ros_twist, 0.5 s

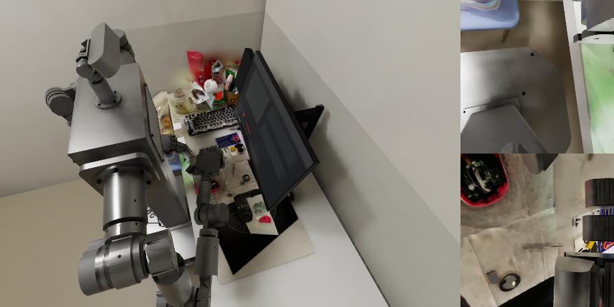R 251 6 91, 20 17 -97, -72 -65 -26, 35, tips -60 -68 136, -67 -110 133, -42 -127 131, -6 -90 64. L 74 132 27, -7 -25 -97, 95 28 -15, 100, tips -59 60 142, -81 169 130, -62 200 127, -11 105 32. Camera 181 -537 973, 16 55 -82, 96 -28 0

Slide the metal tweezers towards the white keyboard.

right_twist: {linear: {x: 0.000, y: 0.000, z: 0.000}, angular: {x: 0.00, y: 0.00, z: 0.00}}
right_gripper: {position: 0.037}
right_thumb: {thumb_x: 0.000, thumb_y: 0.000, thumb_z: 0.000}
right_index: {index_x: 0.000, index_y: 0.000, index_z: 0.000}
right_middle: {middle_x: 0.000, middle_y: 0.000, middle_z: 0.000}
right_ring: {ring_x: 0.000, ring_y: 0.000, ring_z: 0.000}
left_twist: {linear: {x: -0.004, y: 0.001, z: 0.022}, angular: {x: 0.00, y: 0.00, z: 0.01}}
left_gripper: {position: 0.099}
left_thumb: {thumb_x: 0.000, thumb_y: 0.000, thumb_z: 0.000}
left_index: {index_x: 0.000, index_y: 0.000, index_z: 0.000}
left_middle: {middle_x: 0.001, middle_y: -0.002, middle_z: 0.000}
left_ring: {ring_x: 0.000, ring_y: 0.000, ring_z: 0.000}
